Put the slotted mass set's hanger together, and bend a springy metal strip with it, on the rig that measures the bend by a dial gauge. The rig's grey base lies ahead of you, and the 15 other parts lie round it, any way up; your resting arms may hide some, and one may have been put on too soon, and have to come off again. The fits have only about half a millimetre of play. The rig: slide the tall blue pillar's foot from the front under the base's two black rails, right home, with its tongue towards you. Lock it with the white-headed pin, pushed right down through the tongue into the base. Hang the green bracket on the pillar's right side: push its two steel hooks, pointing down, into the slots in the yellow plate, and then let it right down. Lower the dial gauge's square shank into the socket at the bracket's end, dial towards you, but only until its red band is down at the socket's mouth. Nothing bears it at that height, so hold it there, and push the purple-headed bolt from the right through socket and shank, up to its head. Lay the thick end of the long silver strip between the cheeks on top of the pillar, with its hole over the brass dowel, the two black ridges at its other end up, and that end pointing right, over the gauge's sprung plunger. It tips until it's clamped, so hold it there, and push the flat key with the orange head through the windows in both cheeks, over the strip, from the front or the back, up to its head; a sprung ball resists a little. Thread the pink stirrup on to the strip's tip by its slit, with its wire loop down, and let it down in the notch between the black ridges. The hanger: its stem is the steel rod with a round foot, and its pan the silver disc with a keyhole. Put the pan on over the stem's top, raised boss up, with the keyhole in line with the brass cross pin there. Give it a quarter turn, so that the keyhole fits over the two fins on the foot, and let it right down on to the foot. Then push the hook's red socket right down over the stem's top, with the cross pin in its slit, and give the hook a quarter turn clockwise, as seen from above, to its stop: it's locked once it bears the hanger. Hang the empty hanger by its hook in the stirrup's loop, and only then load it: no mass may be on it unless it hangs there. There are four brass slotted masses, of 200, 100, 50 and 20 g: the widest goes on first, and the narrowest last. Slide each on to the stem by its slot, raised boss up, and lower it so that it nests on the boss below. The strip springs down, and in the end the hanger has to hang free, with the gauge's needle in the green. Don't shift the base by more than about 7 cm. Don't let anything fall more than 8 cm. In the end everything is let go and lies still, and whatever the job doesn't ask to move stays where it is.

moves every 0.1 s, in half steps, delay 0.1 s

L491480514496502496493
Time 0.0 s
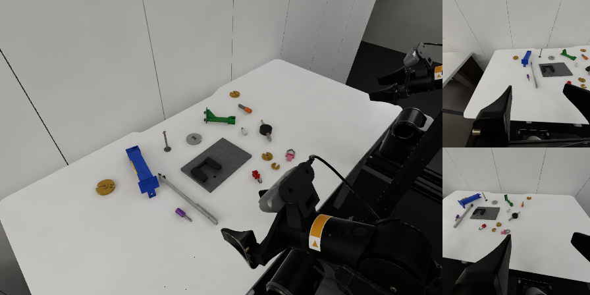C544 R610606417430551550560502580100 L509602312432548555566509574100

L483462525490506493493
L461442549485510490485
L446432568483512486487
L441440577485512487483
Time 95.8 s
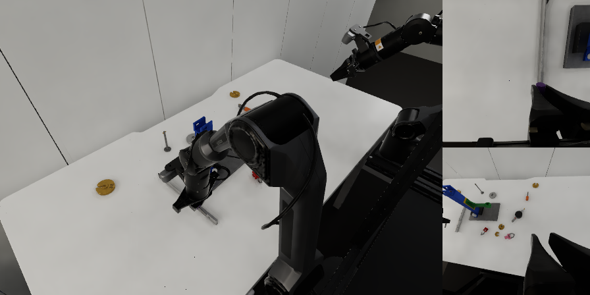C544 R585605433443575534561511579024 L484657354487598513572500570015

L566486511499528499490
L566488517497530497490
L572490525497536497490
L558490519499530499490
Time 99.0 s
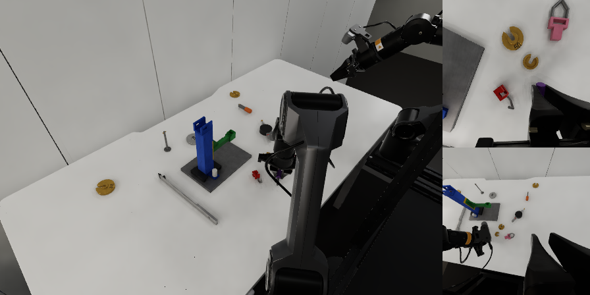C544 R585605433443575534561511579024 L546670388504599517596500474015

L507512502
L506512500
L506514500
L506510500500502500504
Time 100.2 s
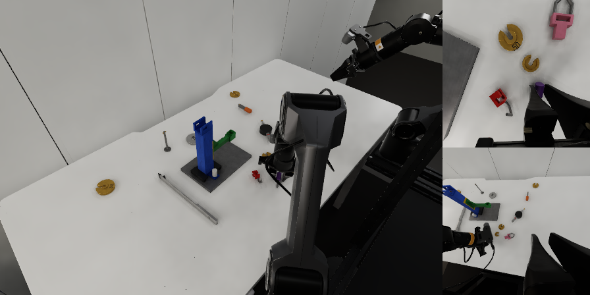C544 R585605433443575534561511579024 L547673388505598517596500473017

hold
L500498497499500499510
L500498497499500499510
L499498499500500500505
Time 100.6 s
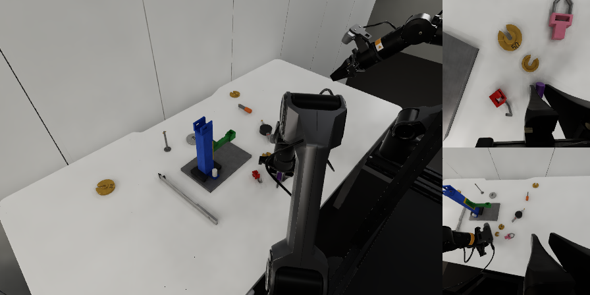C544 R585605433443575534561511579024 L547673388505598517596500472026

hold
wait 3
R486520500496506496500 L497476497
R472538502489512491500 L495454491
R462550504483520488500 L483436480501494501500
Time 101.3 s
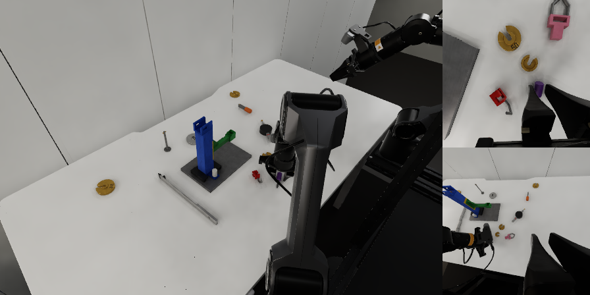C544 R583606433444575534562511578024 L547669388505598518596500472026

R462560506480522485500 L471430467504488501500
R463556508482522487500 L467436463506484503500
R460552505483522488500 L457440461508478503500
R457550505483522488500 L451442458511474503500
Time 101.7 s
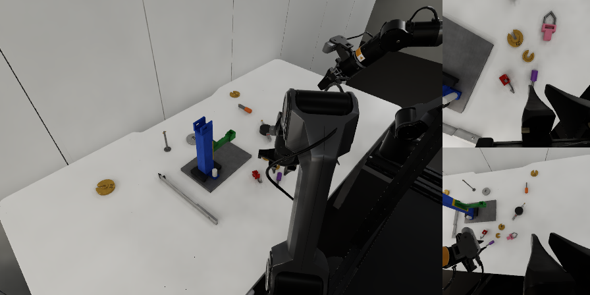C544 R576616434454583531572514568024 L544657383503597522598502479026

R457552505485522487500 L447444457513472502500
R459556503483522486500 L448446458514472503500
R459554503485522487500 L448444461516472502500
R459554503485520487500 L448444461517472503500
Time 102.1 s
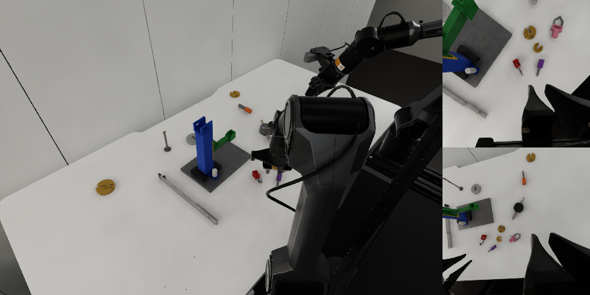C544 R569625434465590528581514557024 L536648375498596529600504494026

R460556502483520486500 L448444461517472503500
R460556502483522486500 L447444459517472503500
R463556499480522485500 L447446459516472502500
R465558498480524485500 L447446457514472503500
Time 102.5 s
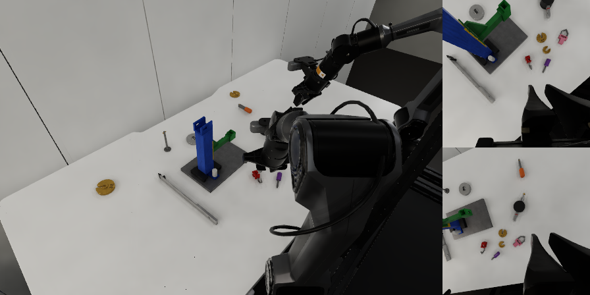C544 R562633436474594524587512547024 L528638369492592539599505510026

R465560498479524484500 L447448454514472503500
R469558499481524483500 L449448452513472502500
R470560498481524483500 L447448451513472502500
R472560497479524481500 L447448451513470502500
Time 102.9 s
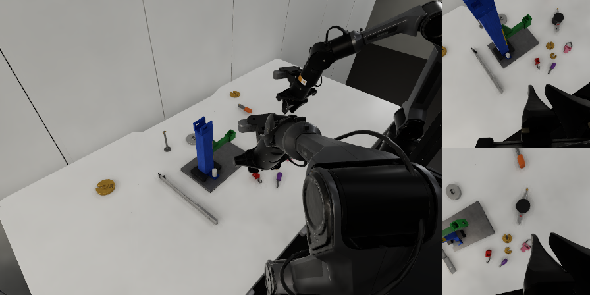C544 R554642436483597517593510536024 L519628361484588545597504525026

R473560495479524481500 L449450452513472502500
R475560497479524481500 L450448451511472503500
R476558495481524483500 L450446451511472503500
R476556495481524483500 L453448451511472503500
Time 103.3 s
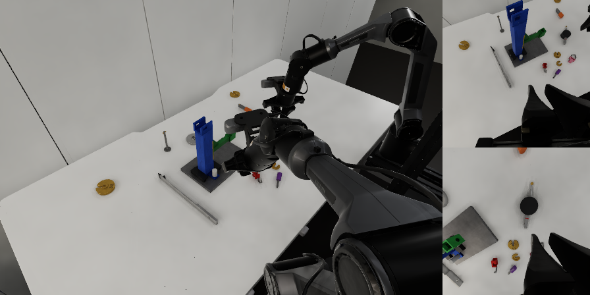C544 R547652437491599509597507524024 L511619354475583550591503540026

R485550495483520486500 L453448454513474502500
R494542494489514488500 L458448460513476502500
R502534493492510491500 L465452467511480500500
R503528494493508493500 L472458474510484502500
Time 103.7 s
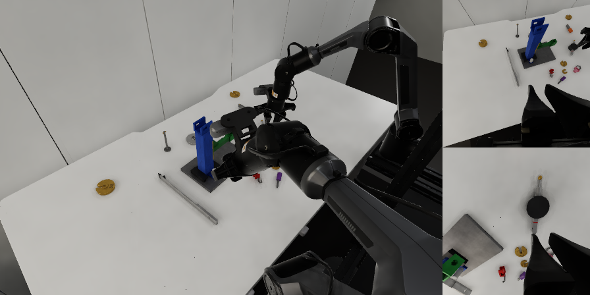C544 R544658437496600504599503517024 L504611346467579551585501553026

R503520494494506494500 L479470484506490500500
R506516494494504494500 L482476487506492500500
R509516495497504494500 L485476490506492500500
R510516496497504494500 L486478491506492500500
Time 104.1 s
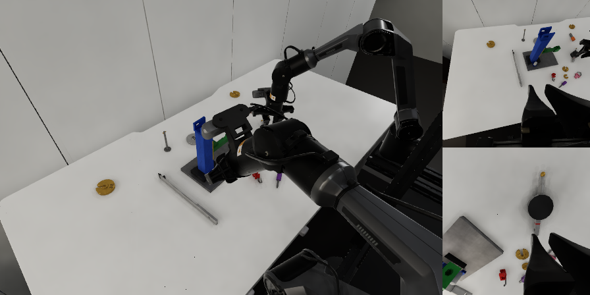C544 R543660437497600502599503516024 L501607343464578552581499558026

R511514495497504494500 L487478493504494501500
R510514493497504494500 L487480493504494501500
R509514495 L487480493504494501500
R509516495 L487480493506494500500
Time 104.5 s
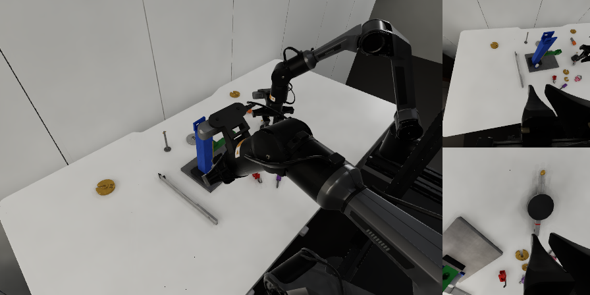C544 R544661437498600502599502515024 L499605342461576552579498561026

R509514495 L490482496503496500500
R509512495 L496486499
R509510495 L497490500
R509510495 L496492501
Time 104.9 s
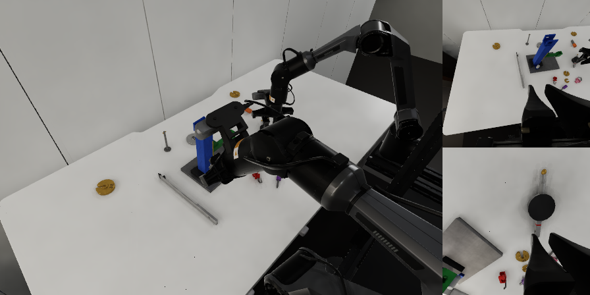C544 R543662437498600502599502515024 L498604341461576552578498562026

R511510495 L497492503
R509508495 L497492503
R507506496 L499494501
R507504496
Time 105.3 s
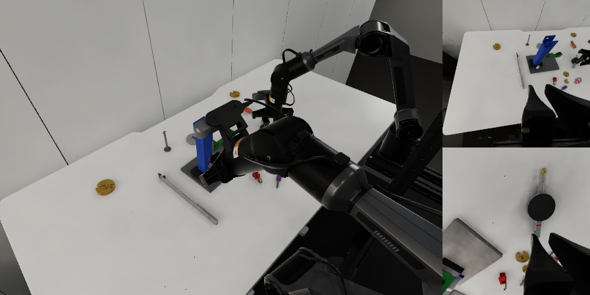C544 R544663437498600502599501514024 L498603341460576552578498562026

R507502496
R506502497
hold
hold
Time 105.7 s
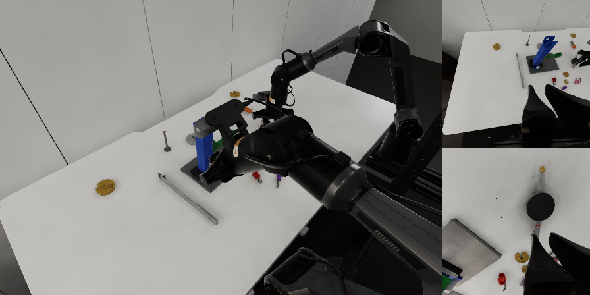C544 R544663437499600501599501514024 L498603341460576552578498563026

hold
R500514500
R500526500500498500500
R500534500
R499532501
